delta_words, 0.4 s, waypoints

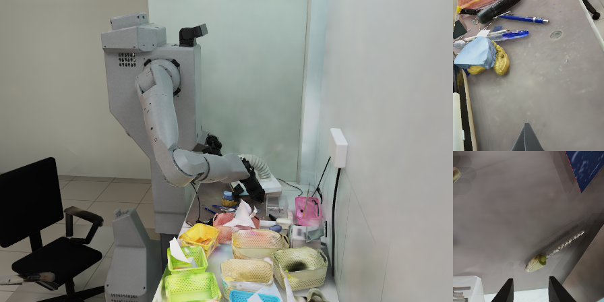R 153 853 1702, 41 86 32, -28 -21 94, 23. L -57 806 1883, 3 42 -91, -91 38 15, 0. Camera 883, 0 34 94, 100 0 0

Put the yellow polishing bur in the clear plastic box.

R right 3 down 11 away 5 tipaway 0 open 1 L right 0 tipaway 0
